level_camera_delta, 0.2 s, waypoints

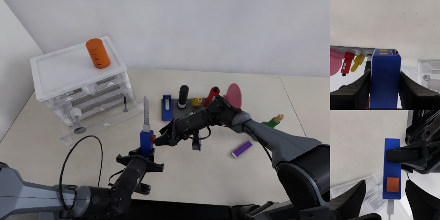R -11 537 221, -82 56 -15, -25 -57 -78, 63. L -63 588 186, 27 58 77, -96 15 23, 37. Camera 709, 1 85 53, 100 -1 0

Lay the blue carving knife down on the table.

R489493500494507504501 L500500500500500500463
